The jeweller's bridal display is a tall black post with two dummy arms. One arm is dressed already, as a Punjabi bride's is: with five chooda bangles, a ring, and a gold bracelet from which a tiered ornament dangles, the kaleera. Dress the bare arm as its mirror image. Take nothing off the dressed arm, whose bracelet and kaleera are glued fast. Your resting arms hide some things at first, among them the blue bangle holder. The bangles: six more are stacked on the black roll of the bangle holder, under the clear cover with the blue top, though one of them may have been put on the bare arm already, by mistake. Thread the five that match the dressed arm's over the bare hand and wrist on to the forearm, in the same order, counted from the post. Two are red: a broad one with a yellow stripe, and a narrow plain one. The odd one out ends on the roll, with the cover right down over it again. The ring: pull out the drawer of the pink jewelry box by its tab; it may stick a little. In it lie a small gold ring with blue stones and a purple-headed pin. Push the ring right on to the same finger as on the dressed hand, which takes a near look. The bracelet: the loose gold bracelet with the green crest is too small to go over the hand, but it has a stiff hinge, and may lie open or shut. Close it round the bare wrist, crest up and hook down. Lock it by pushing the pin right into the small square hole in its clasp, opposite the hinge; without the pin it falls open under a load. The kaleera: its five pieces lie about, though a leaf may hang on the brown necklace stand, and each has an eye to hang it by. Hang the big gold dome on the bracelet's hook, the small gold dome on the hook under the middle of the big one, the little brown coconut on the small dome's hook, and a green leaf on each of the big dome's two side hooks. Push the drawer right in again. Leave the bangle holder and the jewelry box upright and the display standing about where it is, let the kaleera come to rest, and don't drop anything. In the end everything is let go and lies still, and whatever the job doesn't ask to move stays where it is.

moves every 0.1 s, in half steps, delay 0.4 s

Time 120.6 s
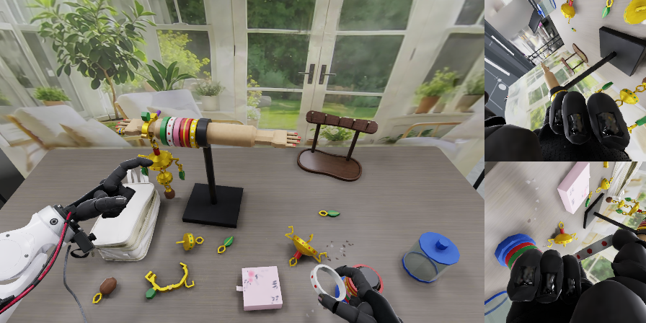C543 R540635298419531549442463427068e614561221 L444604337599497487513508599093e392595227

R506550505503488465500
R503548512503488465500
R505548521503488465500
R503546527503486465500
R502544518502492480500
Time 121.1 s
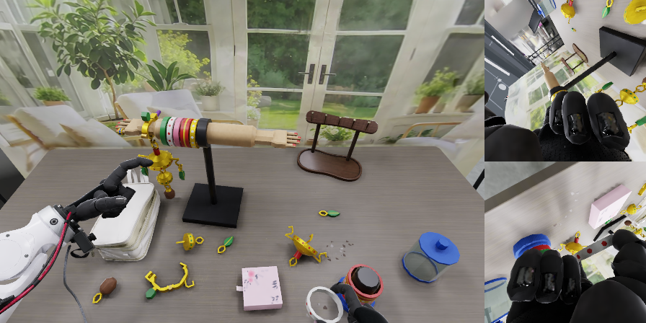C543 R542650293429558540443486419068e611568220 L444604337599497487513508599093e392595227

R499542509504498495500
R498544499
R500544500
R500526500500500500523
R499510502500500500523
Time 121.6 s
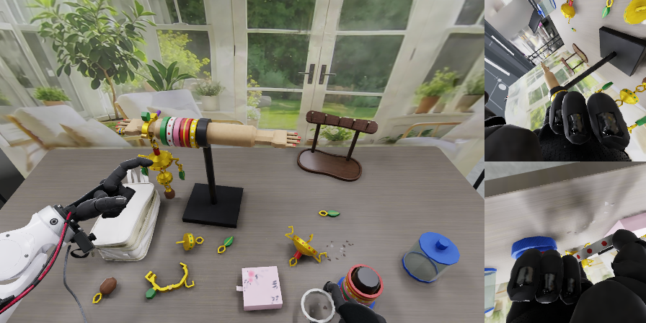C543 R542661297440571536448500414068e607576222 L444604337599497487513508599093e392595227

R497500500500500500513
hold
hold
hold
hold
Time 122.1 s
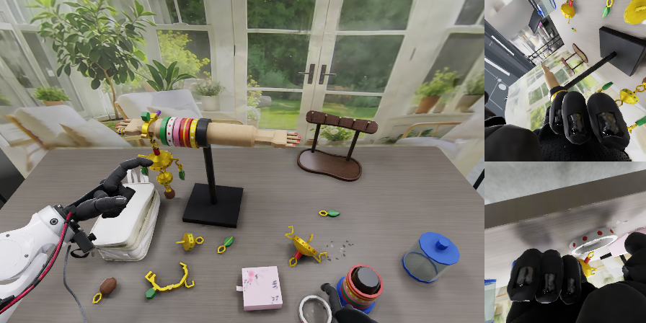C543 R543667297440572536448500414086e605580222 L444604337599497487513508599093e392595227

R500480500
R500460500
R502450501
R503448500
R503468500
R503490500
hold
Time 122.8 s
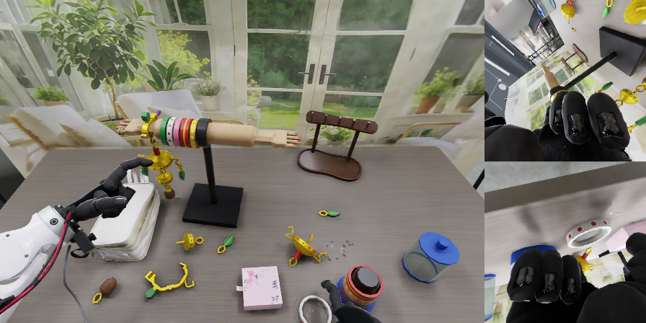C543 R542662297440571536448500414086e606578222 L444604337599497487513508599093e392595227

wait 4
R511462498502510504500
R518422498504518508500
R528404496507522510500
R537408493507526510500
R549434486506526509500
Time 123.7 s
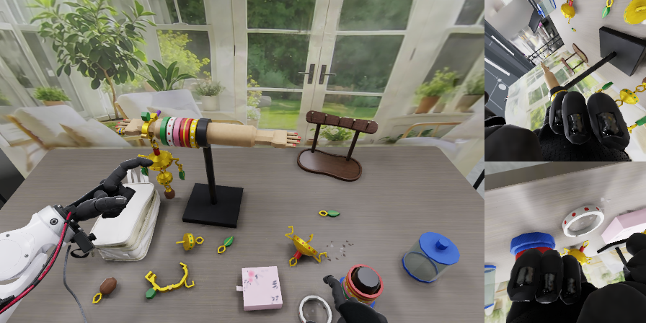C543 R543655297441571538446500416086e609572222 L444604337599497487513508599093e392595227

R557454487504524508500
R548474488502518504500
R549498494503520502500
R554516494505522504500
R552522496503520502500
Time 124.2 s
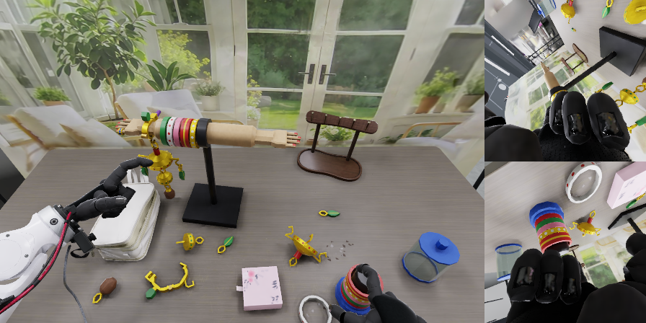C543 R555636296446564555428498431086e614562220 L444604337599497487513508599093e392595227

R528512498502510501500
R515516503503508500500e491522479
R513524507503510500500e486534472
R515528503502510501500
R511520505502508501500
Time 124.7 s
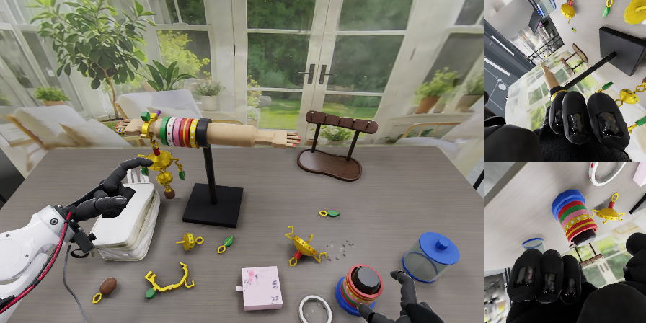C543 R566637295453561564419499442086e614559219 L444604337599497487513508599093e392595227

R508516506502506501500
R507512507502506501500
R507512507e488520476
R507512507503504500500e486522472
R510514500501508498500
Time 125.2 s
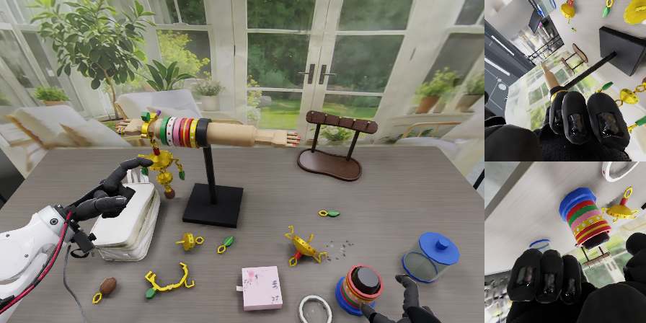C543 R569643296458560568415499448086e612565215 L444604337599497487513508599093e392595227

R504510501
hold
hold
hold
hold
